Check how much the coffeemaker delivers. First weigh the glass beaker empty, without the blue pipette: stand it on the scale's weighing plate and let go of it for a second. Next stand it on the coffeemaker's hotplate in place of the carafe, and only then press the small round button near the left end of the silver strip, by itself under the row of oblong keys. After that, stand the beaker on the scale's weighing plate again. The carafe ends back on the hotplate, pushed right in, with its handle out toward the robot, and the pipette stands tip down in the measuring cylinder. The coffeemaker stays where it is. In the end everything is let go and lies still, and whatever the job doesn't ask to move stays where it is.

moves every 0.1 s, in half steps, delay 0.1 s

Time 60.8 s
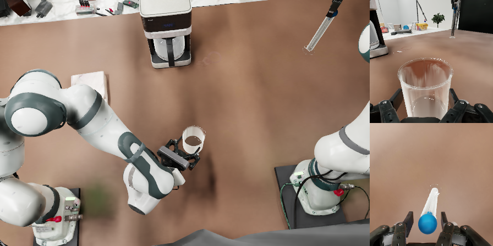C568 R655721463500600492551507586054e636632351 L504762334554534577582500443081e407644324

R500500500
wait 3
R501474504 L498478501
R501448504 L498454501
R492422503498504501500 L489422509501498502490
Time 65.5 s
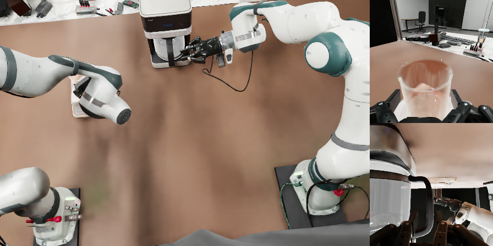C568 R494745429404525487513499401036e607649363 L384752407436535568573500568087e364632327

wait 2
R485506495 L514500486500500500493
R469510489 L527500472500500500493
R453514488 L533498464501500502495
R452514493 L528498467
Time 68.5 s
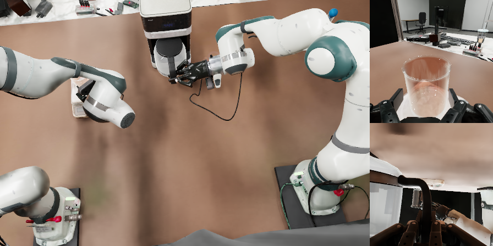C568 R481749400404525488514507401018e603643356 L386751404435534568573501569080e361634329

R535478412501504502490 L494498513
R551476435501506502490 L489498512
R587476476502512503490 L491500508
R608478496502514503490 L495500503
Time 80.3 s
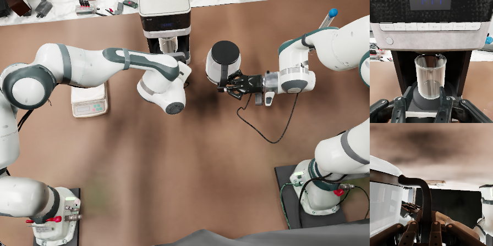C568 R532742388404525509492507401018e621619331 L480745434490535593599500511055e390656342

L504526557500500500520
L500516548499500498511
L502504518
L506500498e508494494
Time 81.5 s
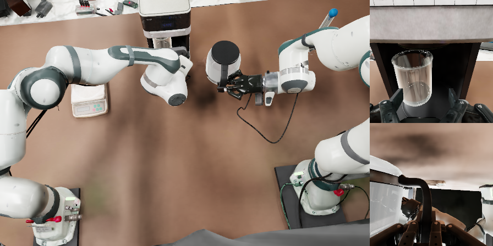C568 R532742388404525509492507401018e621619331 L481751445490535593599500511080e392664345

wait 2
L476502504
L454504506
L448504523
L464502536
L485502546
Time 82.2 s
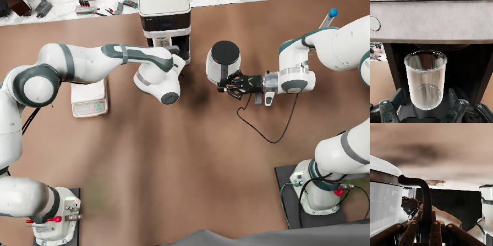C568 R532742388404525509492507401018e621619331 L472751448489535593599500512080e389662345

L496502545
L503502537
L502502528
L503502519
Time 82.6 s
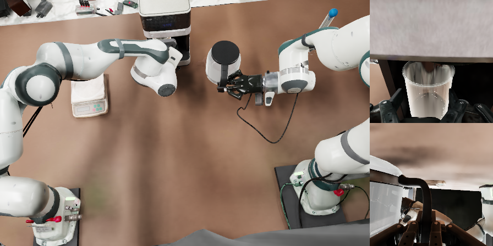C568 R532742388404525509492507401018e621619331 L470751456489535593599500512080e388665347

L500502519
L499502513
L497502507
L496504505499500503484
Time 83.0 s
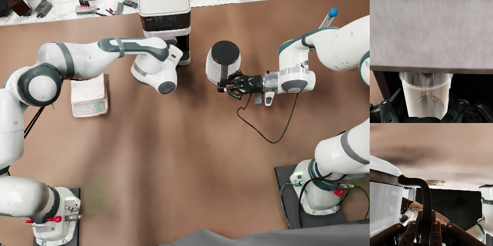C568 R532742388404525509492507401018e621619331 L471751458490535593599500511081e388666347

L496504505499500503484
L496504505500500500487
L497504502500500500486
L497504502500500500486
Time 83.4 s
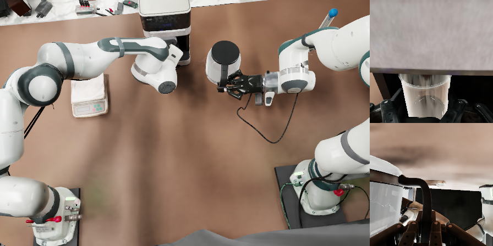C568 R532742388404525509492507401018e621619331 L471751458489534593599500511078e388666347

L497504502
L497504502
L497504502
L497504502
L497504502
L497504502
L497504502
L497504502
L498504501
L498504501
L497488499
L498472497
L500470471
L505472446
L510484407
L519486387
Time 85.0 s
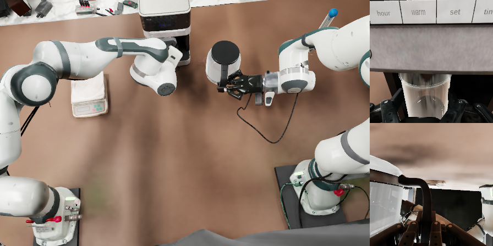C568 R532742388404525509492507401018e621619331 L471748452489536593599501511078e387661345

L517482376
L516480379
L496484392502496499490
L477484403502494499490e508446461
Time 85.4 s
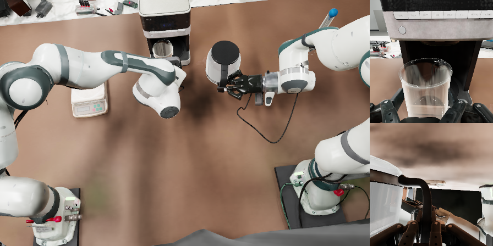C568 R532742388404525509492507401018e621620332 L474747427489535593599500512078e388651340

R475502495500496500490 L438484428501488502490e492442459
R450504490500494500490 L414482446503484501490
R405510483500488500490 L384484469503480501490
R382512482499486498490 L369488476500478500490
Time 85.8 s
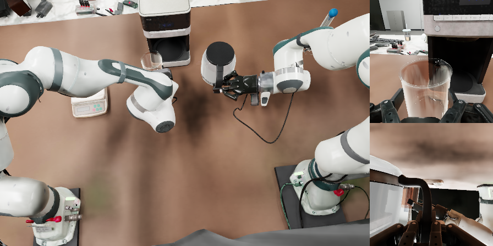C568 R525742386403525506496507400018e619621334 L460746414479535591598501522078e386642333

R365512481497486499490 L363484481500476500490
R365512481497486499490 L370482481502476499490
R378512489498486501490 L371484479503476501490
R389514499499488498490 L366486483503474501490
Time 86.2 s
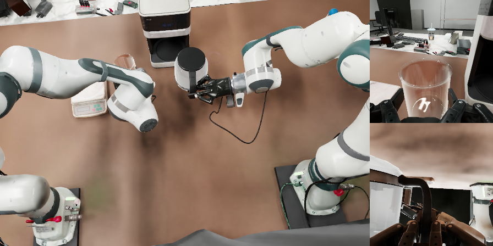C568 R498744381403524494507505400018e611628342 L431745411463536586592500540078e378633327

R421516533499492498490 L367484484503472501490
R442514553499494498490 L370484485500472500490e482464452
R471514576 L377486488500474500490e486466454
R486516581 L381486490500476500490
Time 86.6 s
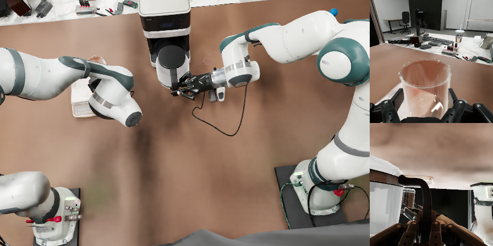C568 R482747388404525489512505401018e604637351 L402743408445535576581501559078e372627320

R490512576 L412496493501482502490
R489508574 L439506495503486501490
R490508569 L477522498503494501490
R491506566 L494536499
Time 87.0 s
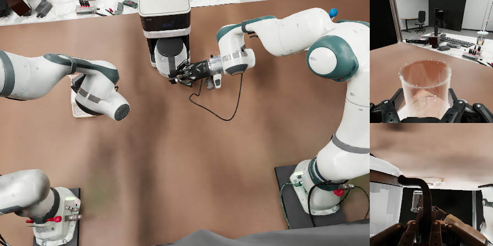C568 R480748404404525489512505401018e603644357 L384744407436536568572500569078e370625317

R491506563 L504532502
R491506566 L502516503
R492506560 L505504504
R493506558 L506508501
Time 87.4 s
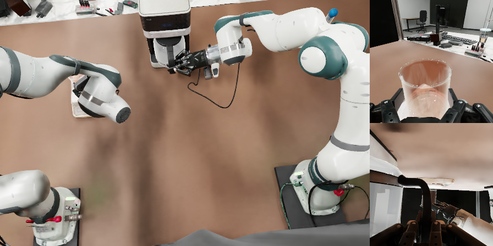C568 R478749418404525489512505401018e601650362 L383751407435535567572501569078e369629323

R494506542 L506506501
R495506532 L504506502
R497510517 L502506503499502498514
R499512513 L502506503499502498510
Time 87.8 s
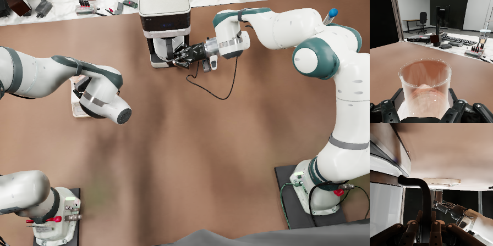C568 R477749426404524489512505401018e600655364 L383751406435534568572501569078e369629324

R501512504500498500518 L504506502499502498510
R501510502499500498518 Le488506508
R502510499499500498518 L504496499e490504507
R502510499499500498511
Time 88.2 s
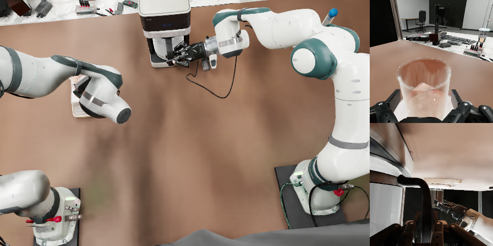C568 R477749428404524489513505401028e600657365 L384752407435535568573500569088e368630324

R502510499
R502510499
R502508499
R500504500
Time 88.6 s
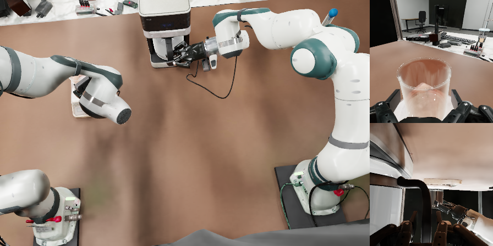C568 R477750427404524489513505401035e599657365 L384752407436535568573501569088e368630325

hold
hold
hold
hold
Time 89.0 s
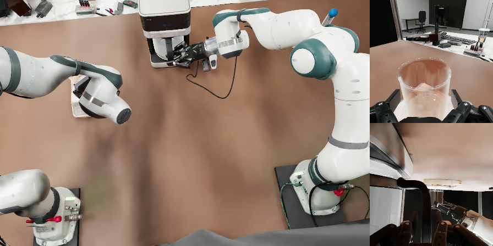C568 R477750427404525488513505401035e600656365 L384751407436535568573501569088e368630325

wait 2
R526494502 L516500485
R551488505 L531500467
R579478493 L554490443
R588474480 L563482432
R573480469 L550480445
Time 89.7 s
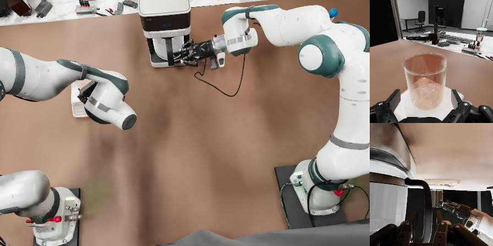C568 R488748428404525489513504401035e605652364 L392751399436535568573501568088e370630324

R553484468 L532482462
R523492480 L509496485
R506496491 L501500494
hold
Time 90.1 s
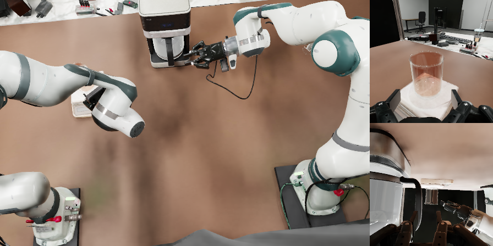C568 R497746423404525488513504401035e610645361 L398748392436535568573501568088e374628321

hold
hold
hold
hold
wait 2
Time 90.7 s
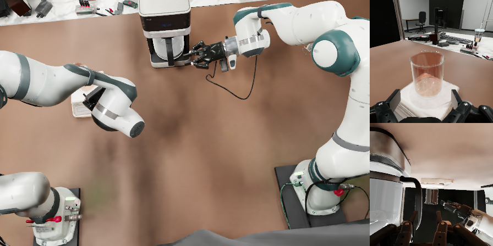C568 R497745423404525488513505401035e610645361 L397748392436535568573501569088e374628321

hold
hold
hold
hold
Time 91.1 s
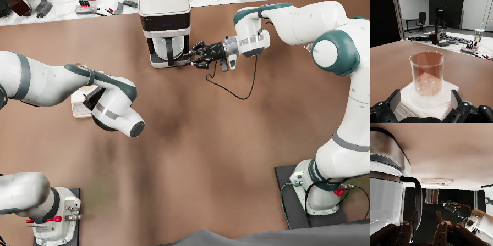C568 R497745423404525488513505401035e610645361 L398748392435535568573501569088e374628321

hold
hold
hold
hold
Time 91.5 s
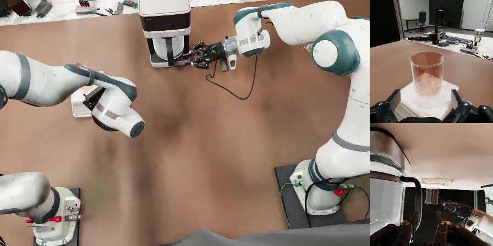C568 R497745423404525488513505401035e610645361 L398748392435535568573501569088e374628321

hold
hold
hold
hold
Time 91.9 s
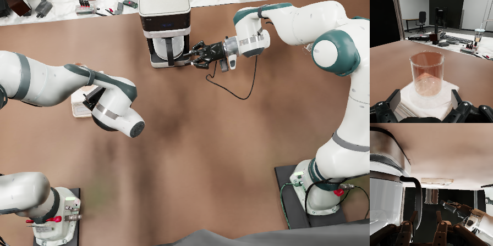C568 R497745423404525488513505401035e610645361 L398748392435535568573501569088e374628321

done
